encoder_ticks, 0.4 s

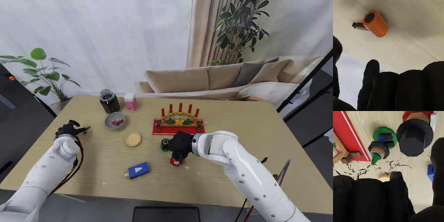R joints -88 -57 65 -120 -71 -38 38, 356 -63 145, -17 19 -97, -74 -67 -1, 49, tips -1 -115 209, 12 -171 201, -4 -128 129, 4 -129 100, 23 -132 101. L joints 77 -54 -78 -55 24 15 17, 546 531 52, 69 -37 -62, 47 88 0, 40, tips -22 134 198, -9 180 191, -21 138 96, -6 135 87, 11 128 81. Camera 90 -17 708, 67 1 -74, 1 -100 -1
1044,1394,2792,679,1239,1621,2480,49,-1,-115,209,12,-171,201,-4,-128,129,4,-129,100,23,-132,101,2923,1437,1161,1426,2319,2213,2245,40,-22,134,198,-9,180,191,-21,138,96,-6,135,87,11,128,81

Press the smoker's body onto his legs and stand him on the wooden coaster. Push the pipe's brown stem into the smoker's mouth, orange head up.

1038,1392,2775,732,1189,1612,2407,46,-1,-115,210,12,-172,201,-4,-128,129,4,-129,100,23,-132,101,2867,1402,1185,1569,2337,2125,2292,44,-22,134,198,-8,179,191,-21,138,96,-6,135,87,10,128,81
